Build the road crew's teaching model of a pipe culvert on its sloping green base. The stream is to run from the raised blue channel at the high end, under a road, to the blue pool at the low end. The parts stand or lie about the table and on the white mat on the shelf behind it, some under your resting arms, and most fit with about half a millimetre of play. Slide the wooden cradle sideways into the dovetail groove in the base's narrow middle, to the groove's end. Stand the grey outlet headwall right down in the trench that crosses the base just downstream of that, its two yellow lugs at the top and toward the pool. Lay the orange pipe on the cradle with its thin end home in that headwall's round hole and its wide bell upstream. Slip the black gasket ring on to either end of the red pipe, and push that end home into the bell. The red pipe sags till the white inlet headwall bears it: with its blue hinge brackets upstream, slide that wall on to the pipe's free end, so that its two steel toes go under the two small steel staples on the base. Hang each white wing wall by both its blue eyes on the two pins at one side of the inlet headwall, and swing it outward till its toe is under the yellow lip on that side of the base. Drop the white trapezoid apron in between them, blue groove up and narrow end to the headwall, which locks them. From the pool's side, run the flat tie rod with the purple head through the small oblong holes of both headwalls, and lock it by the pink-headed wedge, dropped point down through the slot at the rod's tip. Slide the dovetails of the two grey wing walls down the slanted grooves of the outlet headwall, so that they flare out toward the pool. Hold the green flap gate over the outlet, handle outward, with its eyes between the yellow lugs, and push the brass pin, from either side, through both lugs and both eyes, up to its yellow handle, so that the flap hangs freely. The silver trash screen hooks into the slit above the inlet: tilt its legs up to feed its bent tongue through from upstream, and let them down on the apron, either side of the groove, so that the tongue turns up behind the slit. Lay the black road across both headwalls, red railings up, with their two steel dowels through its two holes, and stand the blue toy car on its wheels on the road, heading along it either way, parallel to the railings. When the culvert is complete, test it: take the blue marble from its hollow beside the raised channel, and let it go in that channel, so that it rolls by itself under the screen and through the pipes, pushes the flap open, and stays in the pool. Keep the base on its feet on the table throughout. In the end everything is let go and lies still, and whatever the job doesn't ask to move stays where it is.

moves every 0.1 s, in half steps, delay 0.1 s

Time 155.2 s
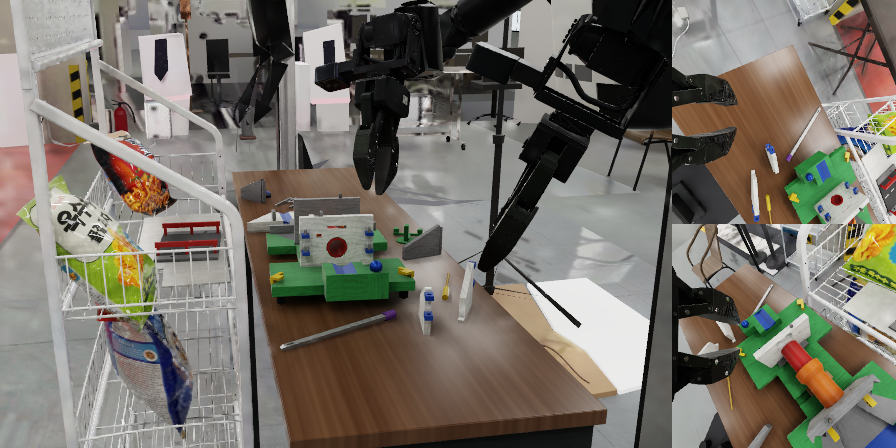C516 R513567519489589456554542573034e548516629 L543570445459591513532501595029e637474413

R520500488504476520500 L504504502
R528500482506470524500e486480500 L502502504
R524500482506468524500e484478500 L502502504
R526502482506468524500
R524502484506470524500 L502502502
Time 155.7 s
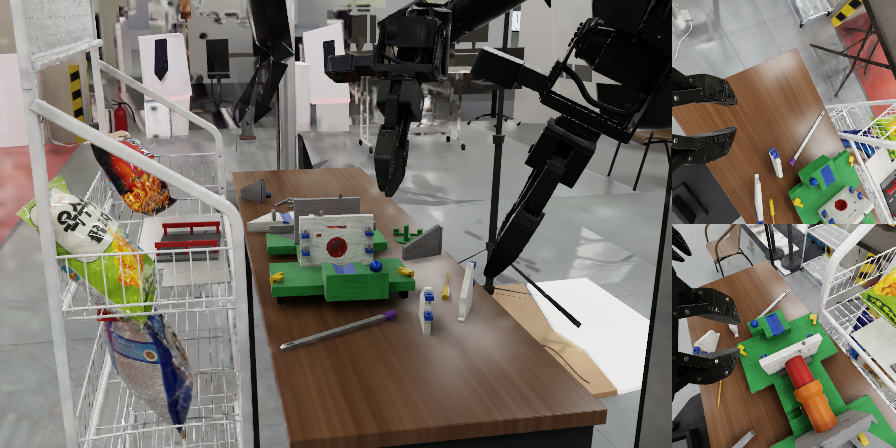C516 R518567515482588456527547584034e545513629 L543571444460591512532501595029e638474413

R528500482506468522500
R528498480506466520500
R528498478506466520500
R526500480506466518500
R528500480506466516500
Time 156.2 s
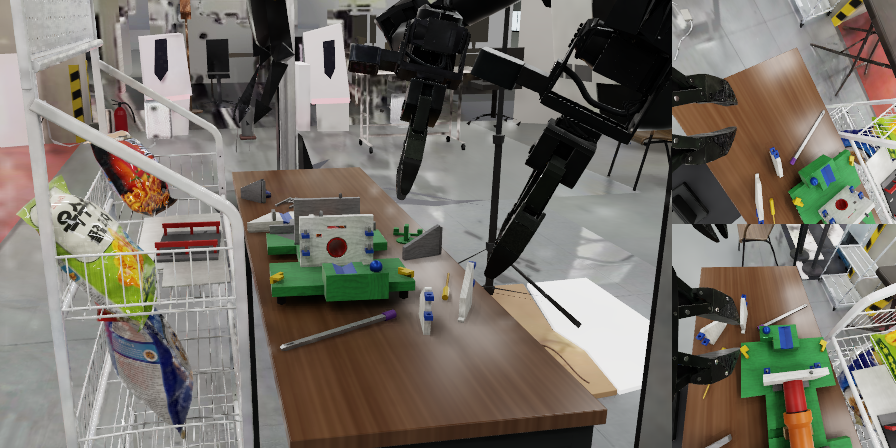C516 R525567511478587455492544589034e543510627 L544571444460591512532501595029e638474413

R524500480506466518500
R524500480506464518500
R524502482508466516500e476470480
R522500480508466516500e476470476
R524500480508464518500
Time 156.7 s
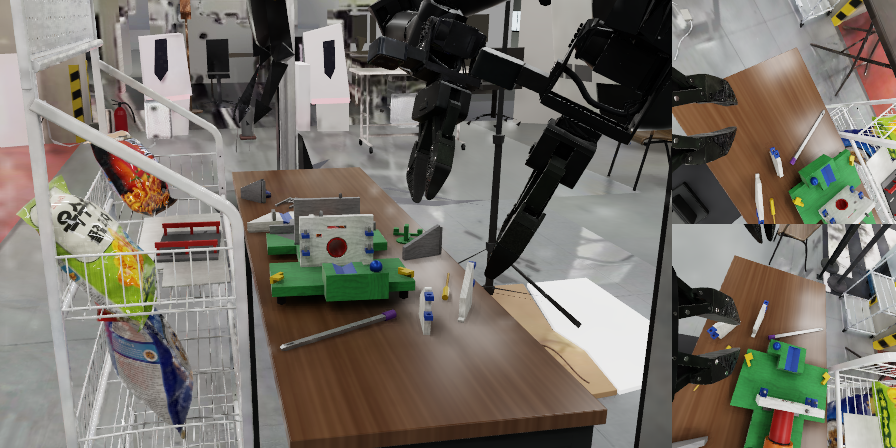C516 R532567506479586454459535584034e538505623 L544571444460591512532501595029e638474413

R524500482506466518500
R524500480506466516500
R524500480508466516500
R522500480508466516500
R524500482506466516500
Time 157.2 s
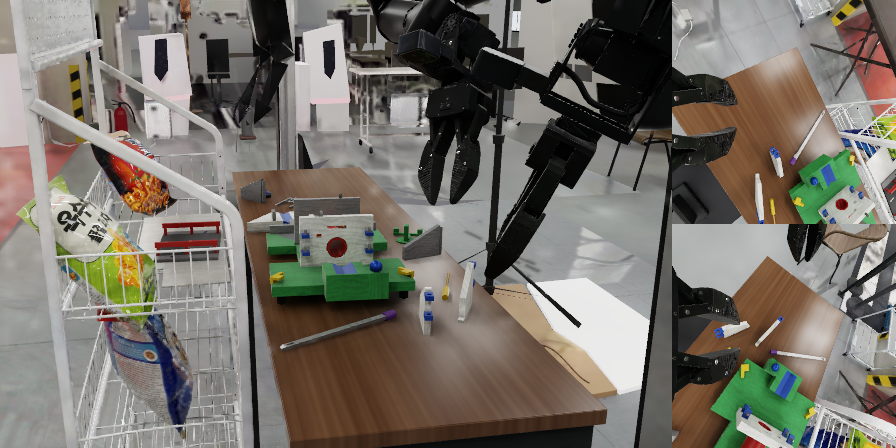C516 R538567501481586453430522568034e534499615 L544571444460591512532501595029e638474413

R522500482506466518500
R526502482508464518500e484466460
R526504480508464516500e484464456
R520528482508468516500
R518550484506470514500
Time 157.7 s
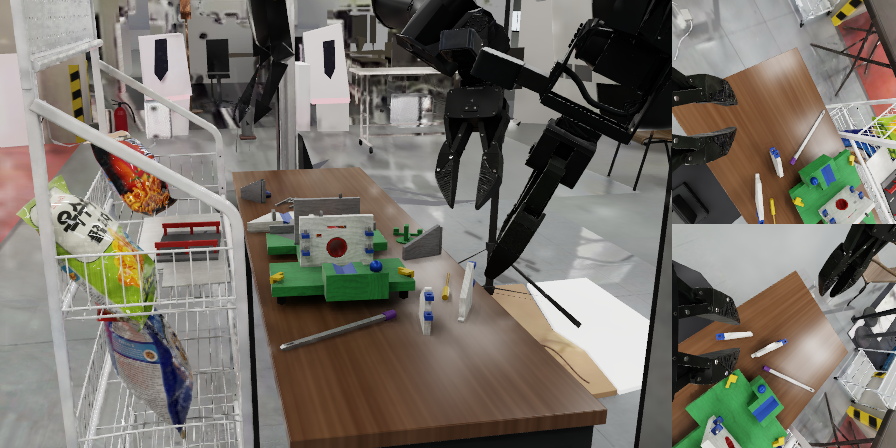C516 R545568496482586452410506544034e530493606 L544571444460591512532501595029e638474413

R516542494506482508500
R506536502504494502500
R502538502
R502542504
R504532500
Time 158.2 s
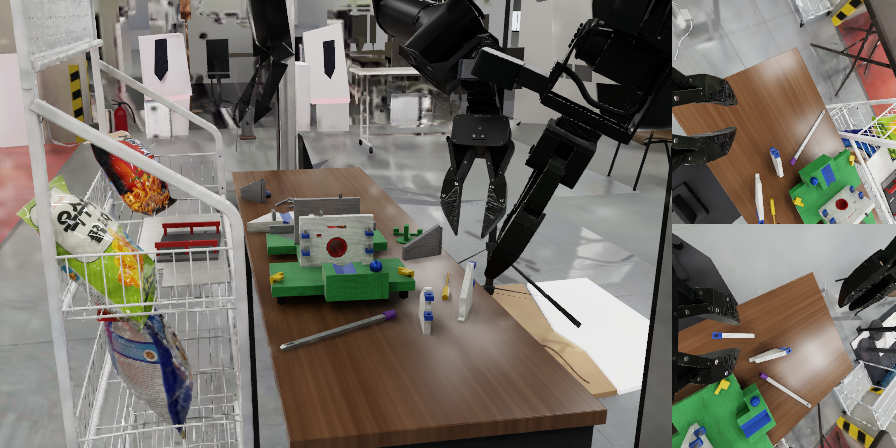C516 R547578494483586453406500533034e531495601 L544571444460591512532501595029e638474413

R504524500
R504520500
R504518500
R502518500
R502518500
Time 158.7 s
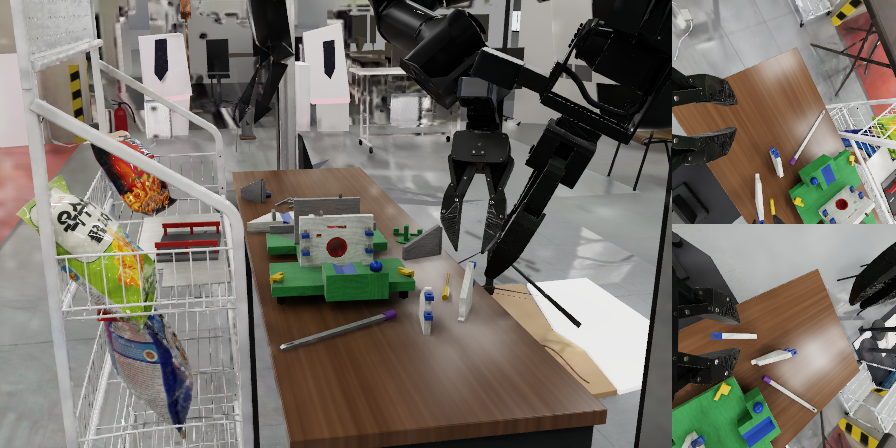C516 R547583494483586453406500533034e531498600 L544571444460591512532501595029e638474413

R504518500
R504512500
R504506502
hold
hold
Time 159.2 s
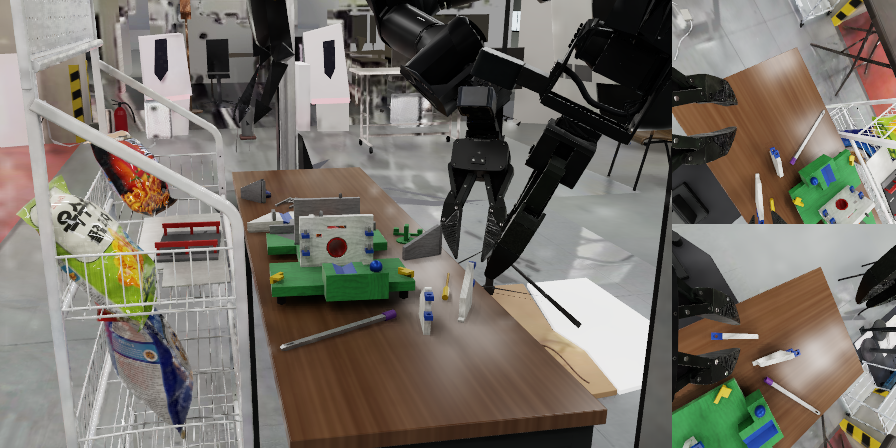C516 R547586494483587453406500533034e532500599 L544571444460591512532501595029e638474413

hold
R500518496
R498530492
R498534494
R498520496
R500516496
R500516494
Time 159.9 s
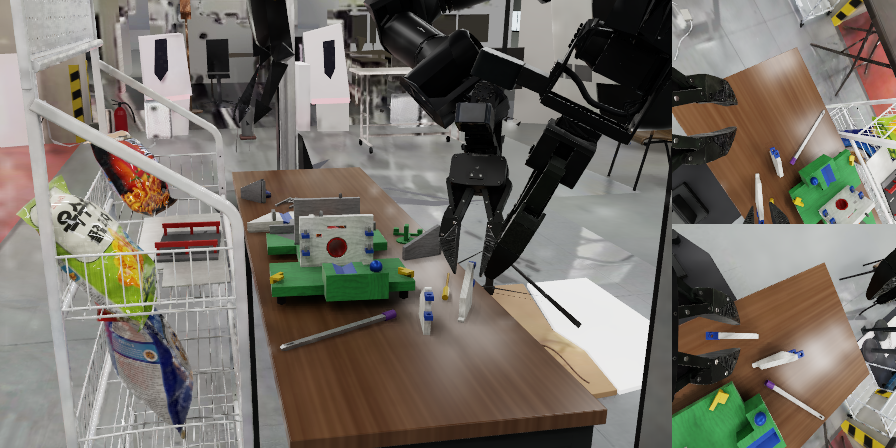C516 R546591493483587453406500533034e533502598 L544571444460591512532501595029e638474413

R500518496
R498516496
R500516496
R500516496e508518500
R500514498e508518502
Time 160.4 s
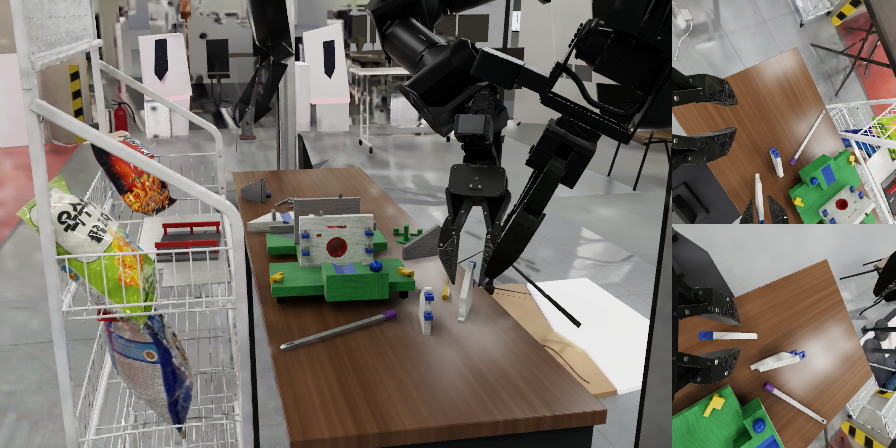C516 R546595492483586453406500533034e534504597 L544571444460591512532501595029e638474413

R500506498498500500467
R500500498498500500467
R500500500500502500476
R502498500500500500493
R502498500500500500493
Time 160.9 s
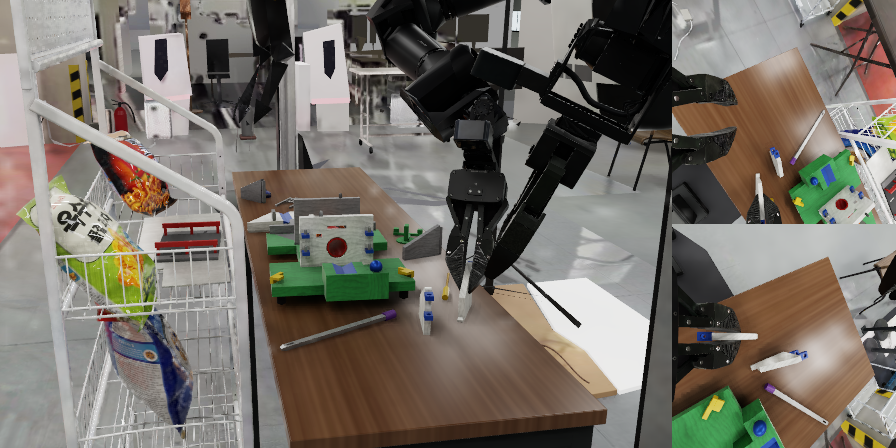C516 R546596492483586452406500534009e535506597 L544571444460591512532501595029e638474413

R502498498500500500493
hold
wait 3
R500460500
R500420500
R486388496
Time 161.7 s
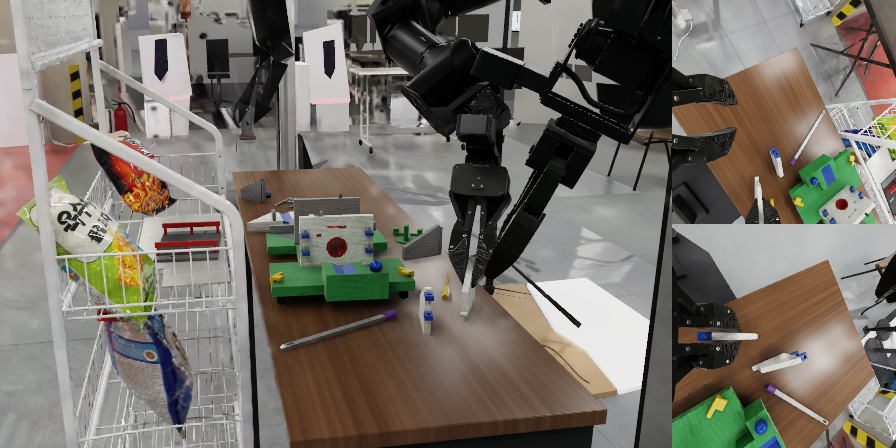C516 R547592492483587453406500534009e534504598 L544571444460591512532501595029e638474413

R478384500
R454416506
R436450508496498502493
R426472515
R448480510
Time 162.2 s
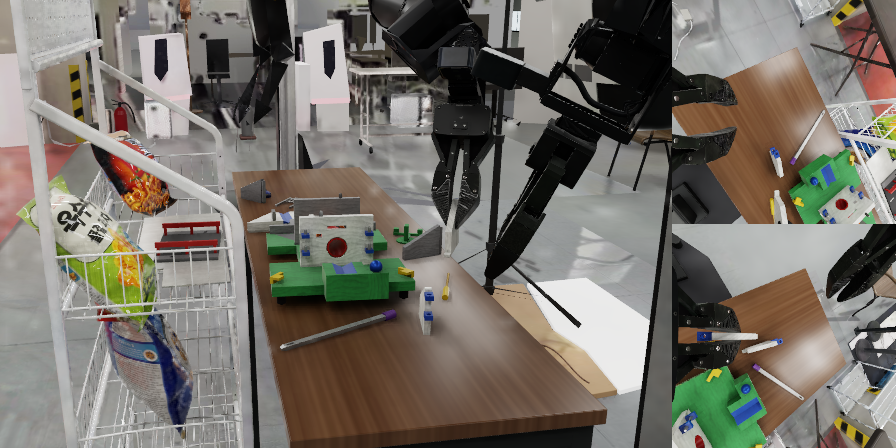C516 R538572493484586452405501532009e530492602 L544571444460591512532501595029e638474413

R446490510
R438498512498498500493
R414498517
R442498512e496476510
R446498512e496476506
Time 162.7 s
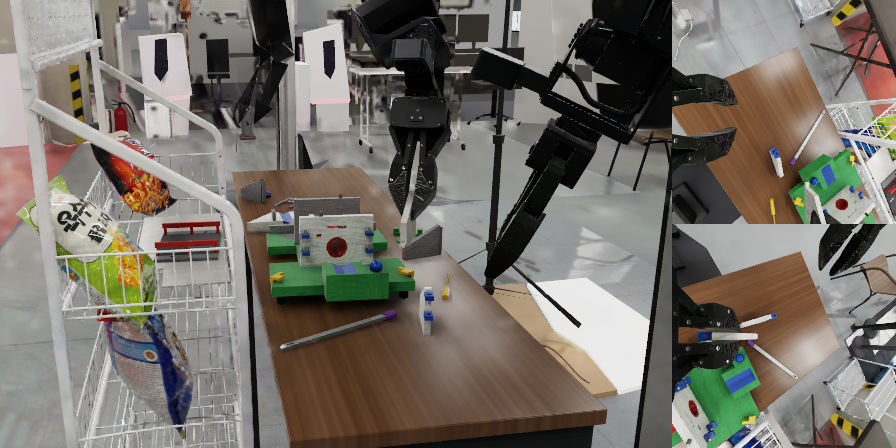C516 R524570496484585450405501532009e529487606 L544571444460591512532501595029e638474413

R436500514498500500493
R418500517
R442502516
R446502514
R436502516500498500493
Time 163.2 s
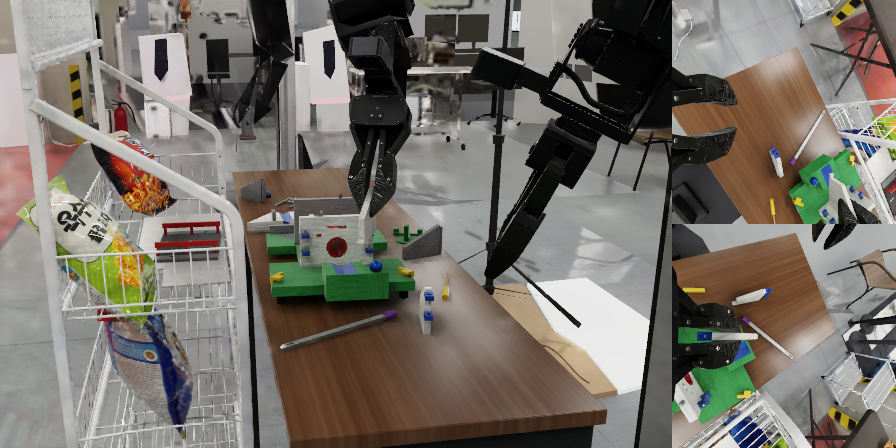C516 R510570498485585449405502531009e529483607 L544571444460591512532501595029e638474413

R418500517
R444500514
R448504514498500500493
R438506514
R420506519
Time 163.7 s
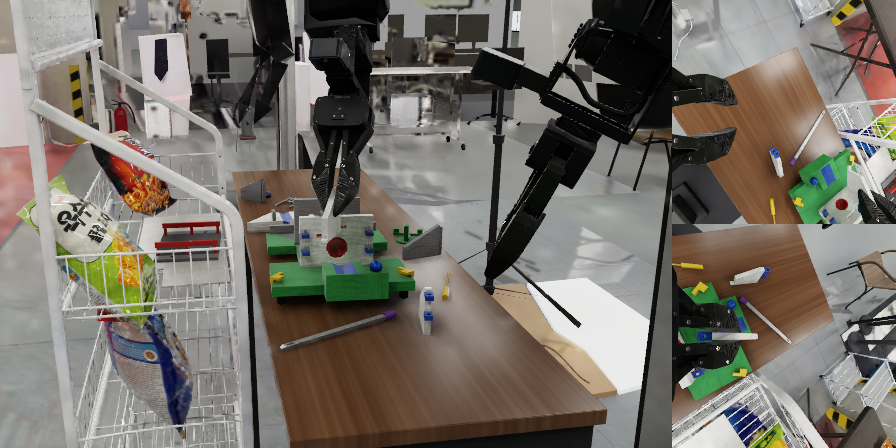C516 R496570501486584448404503530009e528482606 L544571444460591512532501595029e638474413

R438522512
R458536510
R476542510
R484528506
R492524502
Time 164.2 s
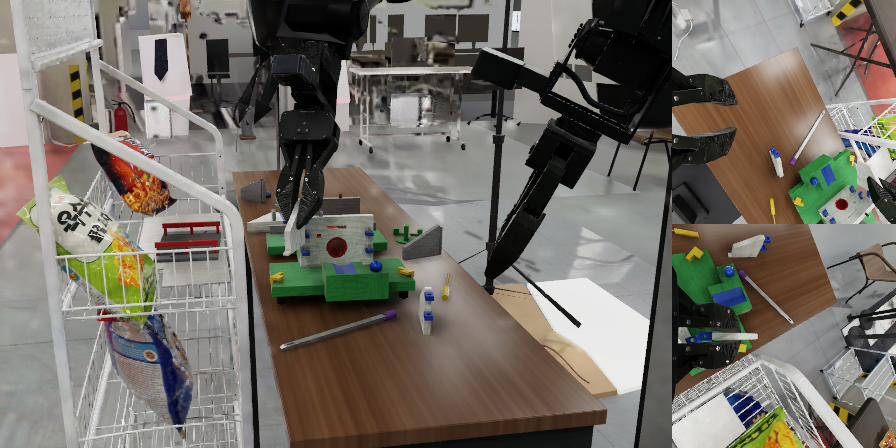C516 R484576503485584448405502530009e528484603 L544571444460591512532501595029e638474413

R498524500
R500526504
R500520502
R500516502
R500516500
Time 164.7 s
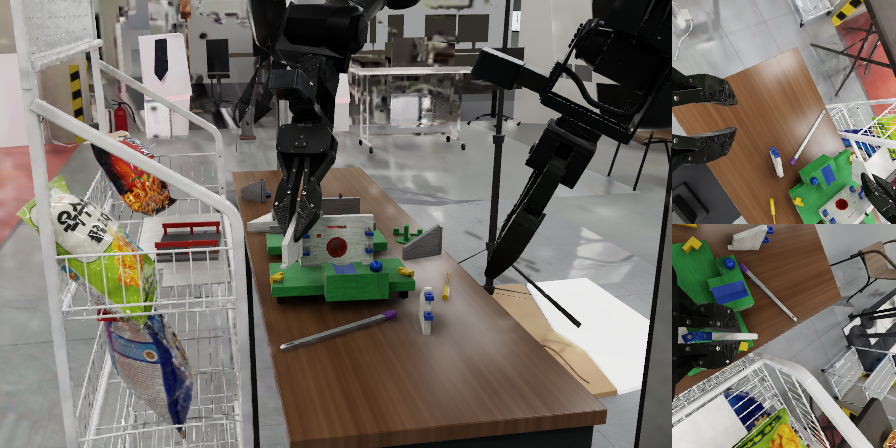C516 R483581503485584448405502530009e529486602 L544571444460591512532501595029e638474413

R500518502
R500518502
R500512502
R500504500
hold
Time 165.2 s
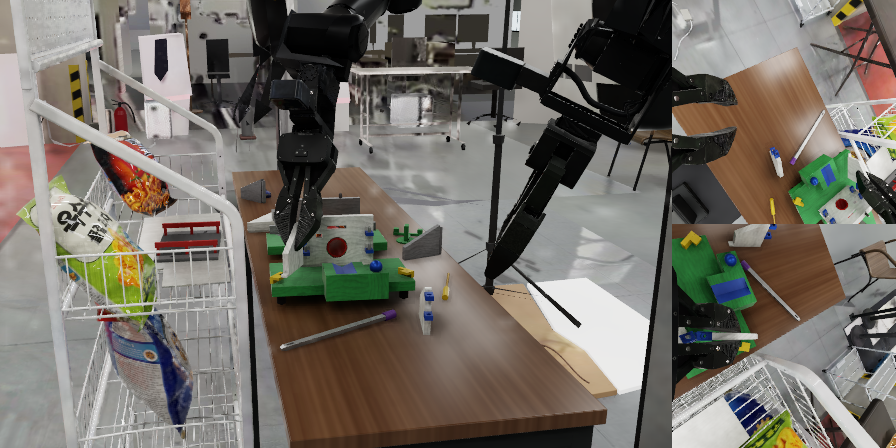C516 R483584504485584448405502530009e529488601 L544571444460591512532501595029e638474413

hold
R502502506498496500493
R504504512498494502493
R502504514
R508504510500496500493
R508502510500494500492
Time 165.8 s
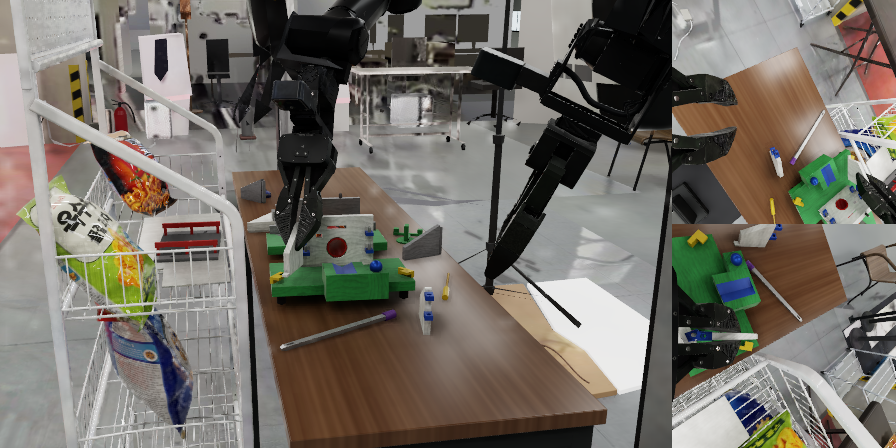C516 R484585505486583447404501528009e529488603 L544571444460591512532501595029e638474413

R504502512
R504500510500496500493
R506500510500494500493
R502502510
R500500504
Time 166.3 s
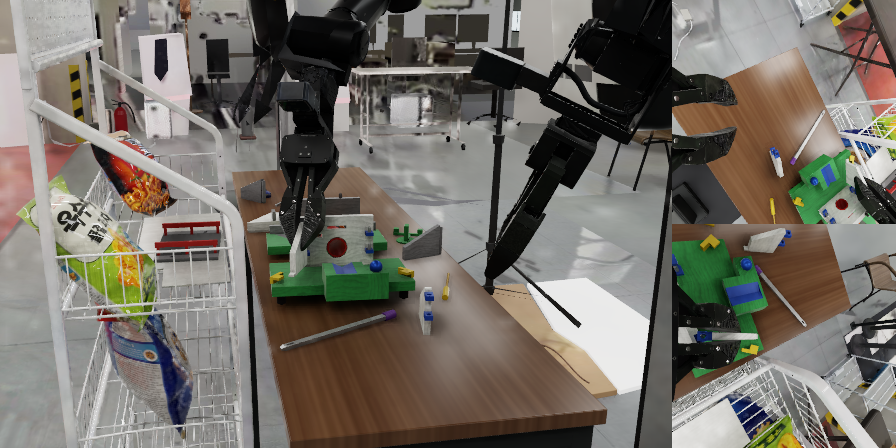C516 R485585507488584446403502524009e529488605 L544571444460591512532501595029e638474413

hold
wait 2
R500498502
R500500502
hold
hold
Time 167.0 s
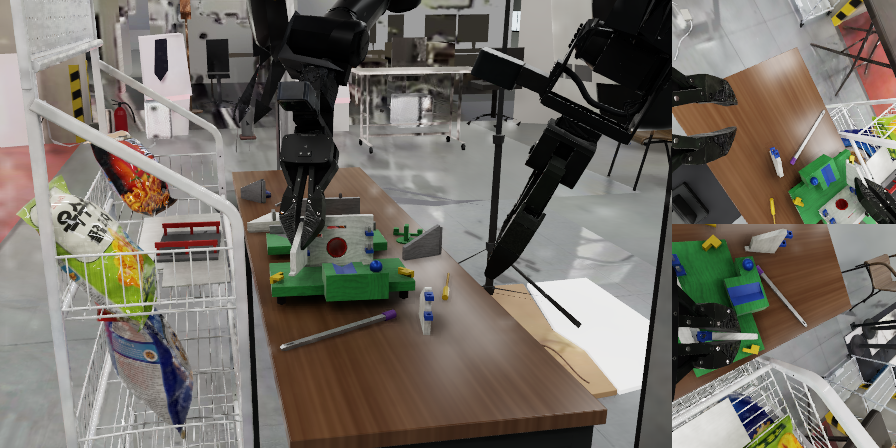C516 R485585508488584446403501523009e529488605 L544571444460591512532501595029e638474413

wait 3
R500502502
R500504502
R502504500
R502504500
R500504500
R500506500
R500506498
R502506498
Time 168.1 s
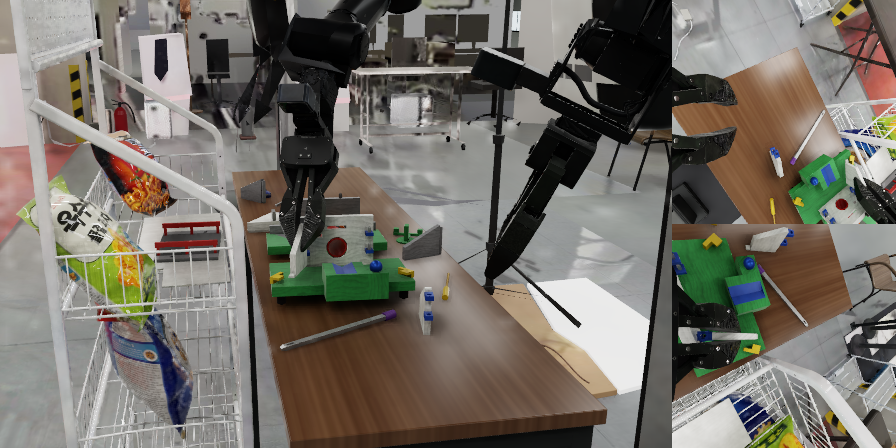C516 R485586508488584446403501523009e529488606 L544571444460591512532501595029e638474413

R502506498
R502504500
R502504500
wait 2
R500504500
R500506500500502500492
